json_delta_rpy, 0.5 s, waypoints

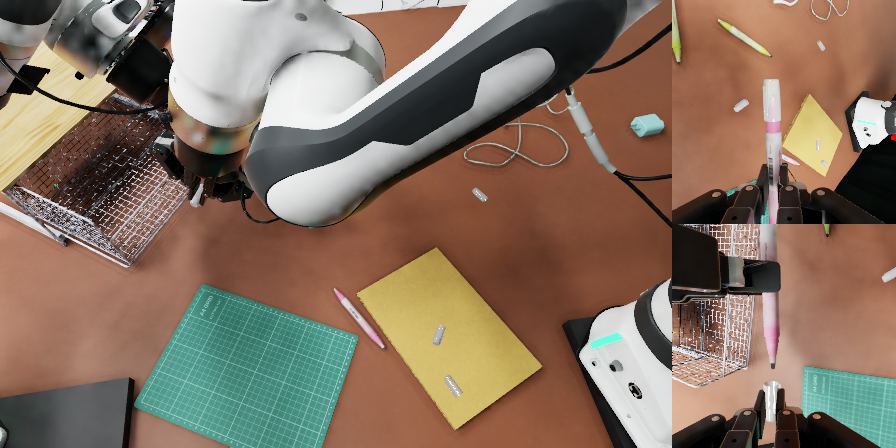R 234 95 247, 18 37 -91, -39 -82 -41, 13. L 330 57 247, -30 -64 -71, -30 -64 71, 12. Camera -133 -55 716, 53 -5 -85, -13 -99 -3

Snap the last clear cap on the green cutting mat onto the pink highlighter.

{"right": {"position": {"x": -1.2, "y": -1.6, "z": 1.3}, "rotation": {"roll": -0.3, "pitch": 0.2, "yaw": 0.4}, "grip": 0.00}, "left": {"position": {"x": 0.0, "y": -0.1, "z": 0.0}, "grip": 0.00}}
